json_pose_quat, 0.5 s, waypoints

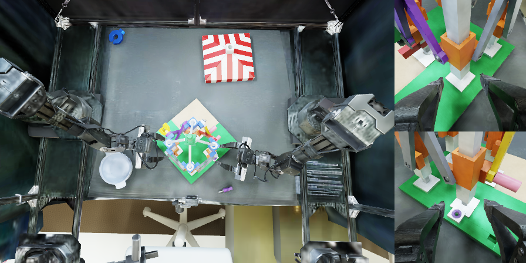R -145 -98 61, 18 91 -37, 98 -19 1, 49. L -131 98 67, -3 -87 -50, -100 4 -1, 49. Camera -218 -22 935, 18 1 -98, 3 -100 0
{"right": {"position": [-0.145, -0.098, 0.061], "rotation": [0.354, -0.639, -0.527, -0.434], "gripper": 0.049}, "left": {"position": [-0.131, 0.098, 0.067], "rotation": [0.358, 0.599, -0.625, 0.349], "gripper": 0.049}}

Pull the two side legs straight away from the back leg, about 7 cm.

{"right": {"position": [-0.137, -0.069, 0.048], "rotation": [0.352, -0.641, -0.527, -0.433], "gripper": 0.050}, "left": {"position": [-0.131, 0.068, 0.049], "rotation": [0.357, 0.605, -0.621, 0.347], "gripper": 0.050}}
